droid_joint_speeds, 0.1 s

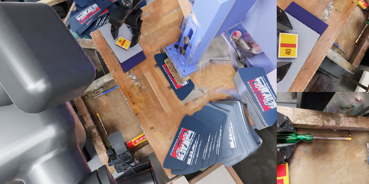R joints -5 -64 73 -127 -7 40 20, 58 -133 -81, -13 41 -90, 98 -6 -17, 26. L joints -49 53 -71 -87 -9 -31 -81, 315 214 38, -35 -20 -92, -51 86 1, 69. Camera 135 -197 957, 13 21 -97, 85 -52 0

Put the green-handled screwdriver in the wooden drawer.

[0.00, -0.01, 0.00, 0.00, 0.00, 0.00, 0.00, 0.89, 0.00, -0.01, 0.00, 0.01, 0.00, 0.00, 0.00, 0.33]
